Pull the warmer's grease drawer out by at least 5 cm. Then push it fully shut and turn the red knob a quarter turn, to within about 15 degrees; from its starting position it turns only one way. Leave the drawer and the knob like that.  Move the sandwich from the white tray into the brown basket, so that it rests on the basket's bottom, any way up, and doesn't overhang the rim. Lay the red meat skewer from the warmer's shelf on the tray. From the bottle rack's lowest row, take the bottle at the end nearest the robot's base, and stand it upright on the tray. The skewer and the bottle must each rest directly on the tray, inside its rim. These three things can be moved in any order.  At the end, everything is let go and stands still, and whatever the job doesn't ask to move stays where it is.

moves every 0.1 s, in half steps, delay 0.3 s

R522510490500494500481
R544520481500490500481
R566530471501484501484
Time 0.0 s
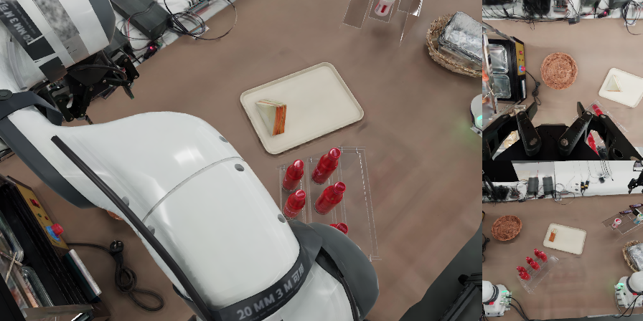C569 R439641330499600494573505568084e512591242

R583532467504480501493
R594532464506478503500
R598532459506478503500
R600534458506478503500
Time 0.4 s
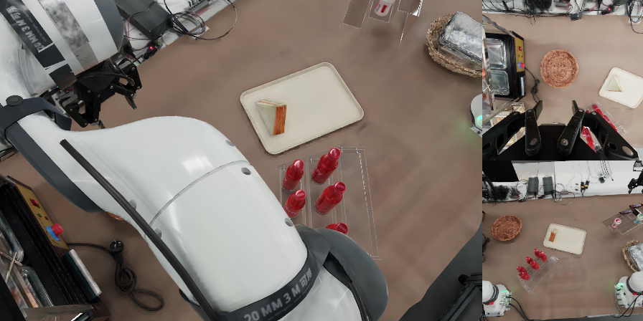C569 R443644328500600493570506571065e515590239

R598538457507476501500
R597540458507476501500
R596540460507476501500
R594538461506476503500
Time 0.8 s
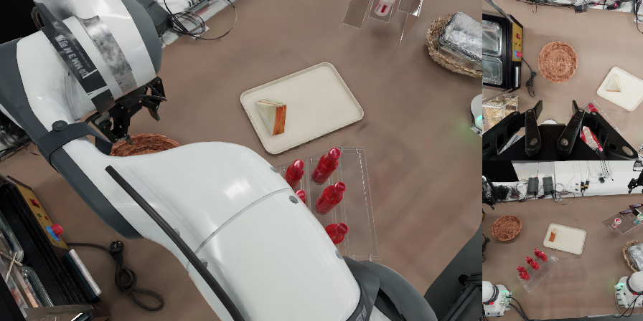C569 R455649323500600493563506578065e524587231

R594538461506476503500
R593538462507476504500
R593538462509478502500
R593538462509478502500
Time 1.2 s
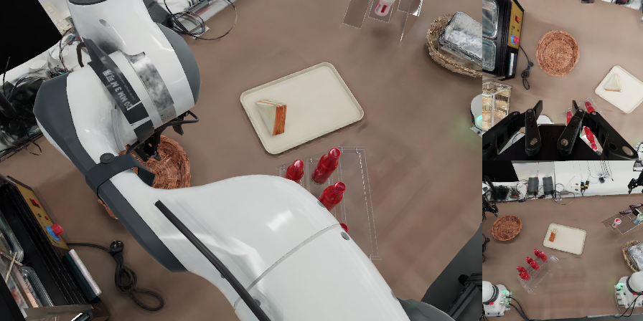C569 R467655317501600493554505584065e533586223

R590538463509476502500
R590538463507476504500
R589538464507476504500
R590536465507476504500
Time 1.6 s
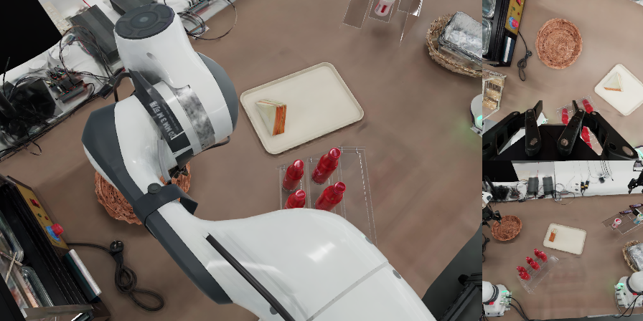C569 R479660312501600494546505589065e541587214

R590536465509476502500
R587536466509476502500
R586538464509476502500
R586538464507478504500
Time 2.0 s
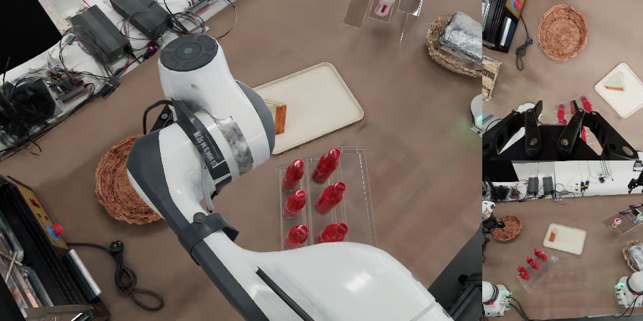C569 R491666307501600494536505593065e549590206

R586538464507478504500
R586538467507476504500
R585538469509476505500
R583538467509476505500
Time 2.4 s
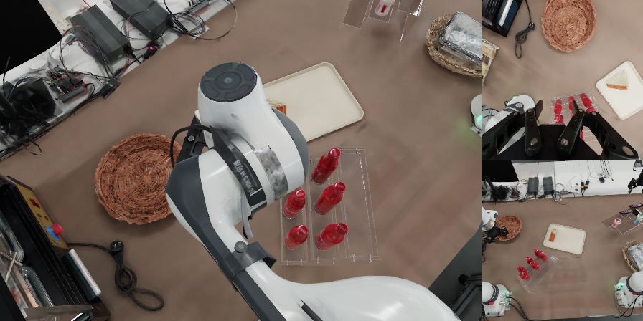C569 R505672301502600495525504597065e557595197

R583538467509476505500
R582538466510478504500
R582538466509478502500
R580542465507480504500
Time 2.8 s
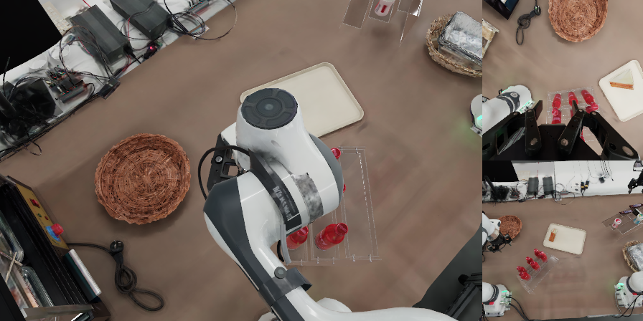C569 R515677296502600496516504599065e563601190

R577544465507480504500
R557532473506486503500
R551530476506488503500
R546528479504490501500
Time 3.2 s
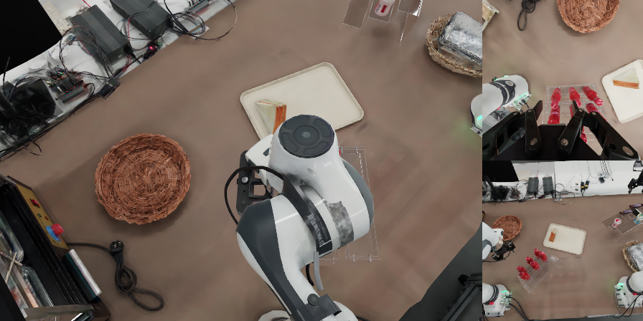C569 R527683292501600497507502600065e567608181

R547530481503492500500
R539524484503494500500
R535522485
R530518487e510534474
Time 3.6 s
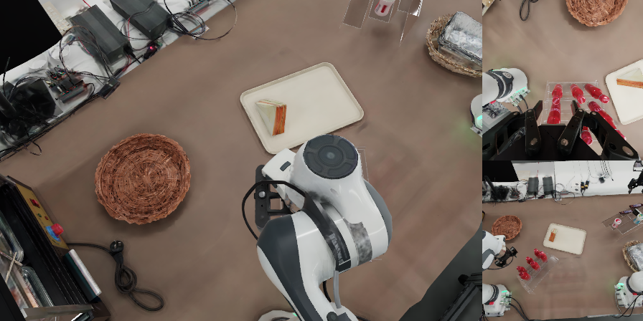C569 R534687289500600499502501600065e569614174

R528518490e511534475
R526516492
R525516490
R525514490
